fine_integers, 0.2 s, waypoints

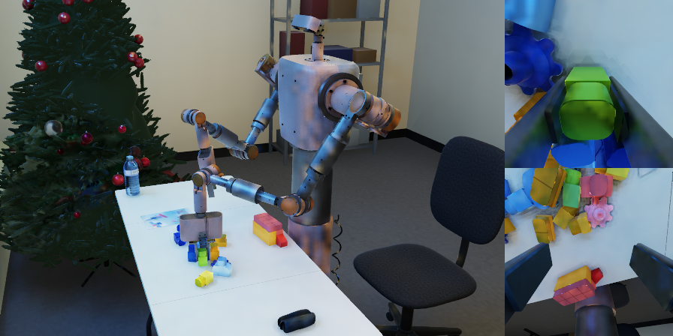R 373 -110 181, -13 5 -99, -36 -93 0, 71. L 478 121 34, 0 -1 -100, 99 -15 0, 30. Camera 863 1675 945, -32 -88 -34, -94 35 0
37261,-10951,18057,-30575,5697,2126,7068,47845,12104,3431,23752,20499,-114,2998

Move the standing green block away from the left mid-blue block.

37267,-10955,18066,-30530,5539,2119,7024,48536,13981,6431,23784,20492,-64,1599
